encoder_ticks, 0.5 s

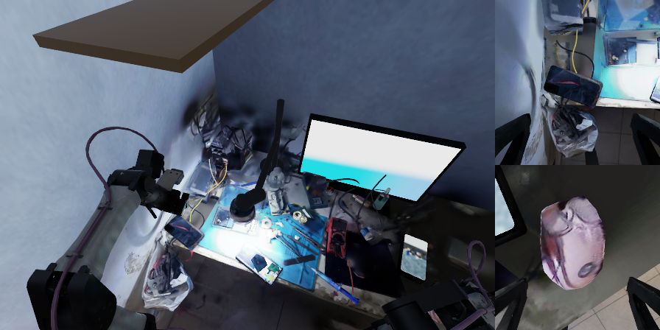R joints -75 73 33 -26 -10 -22, 95 -560 73, 26 -34 -90, -78 -63 1, 89. L joints -4 86 83 -63 5 11, 343 275 240, 39 -11 -91, -26 -96 0, 90. Camera -95 20 879, 69 2 -72, 2 -100 -1
1191,2881,2423,1752,1938,1794,89,2007,3023,2987,1328,2101,2171,90

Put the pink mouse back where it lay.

1192,2892,2420,1769,1922,1796,89,2007,3023,2987,1328,2101,2171,90
